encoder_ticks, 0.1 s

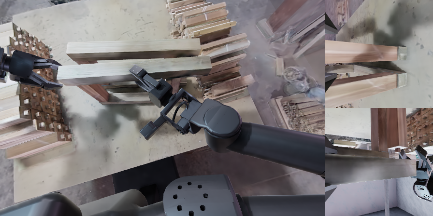R joints -41 -107 67 -156 9 20 -26, 371 -185 326, 83 56 -3, 4 -1 100, 45. L joints 63 136 59 -93 -114 -10 59, 469 79 266, -16 -69 -71, 97 -23 0, 60. Camera 149 -201 725, 24 -8 -97, -27 -96 1
1581,834,2810,269,2154,2277,1757,45,2761,3598,2722,989,754,1936,2719,60

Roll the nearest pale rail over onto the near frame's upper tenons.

1580,855,2805,271,2160,2306,1763,0,2761,3598,2722,989,754,1936,2719,60
